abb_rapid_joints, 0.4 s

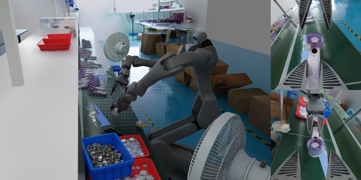R joints -45 -55 -23 -102 10 -5 69, 398 -101 155, 23 73 -65, 90 9 42, 94. L joints -41 53 146 -108 -49 -7 -8, 410 30 106, 36 -68 -64, -90 -8 -42, 41. Base. Camera 285 1575 816, -1 -94 -34, -100 1 0
T_ROB_R: MoveAbsJ [-44.6,-55.2,-22.8,-102.3,10.2,-4.5,69.4], vmax, fine, tool0;
T_ROB_R: g_MoveTo 94.3;
T_ROB_L: MoveAbsJ [-40.7,52.9,145.6,-108.3,-49.2,-6.7,-7.7], vmax, fine, tool0;
T_ROB_L: g_MoveTo 41.0;
Set_base [0.0,0.0,0.0];

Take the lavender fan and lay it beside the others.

T_ROB_R: MoveAbsJ [-44.5,-54.9,-23.1,-102.3,9.9,-4.5,69.1], vmax, fine, tool0;
T_ROB_R: g_MoveTo 95.3;
T_ROB_L: MoveAbsJ [-40.6,53.1,145.5,-108.1,-49.2,-6.7,-8.1], vmax, fine, tool0;
T_ROB_L: g_MoveTo 29.7;
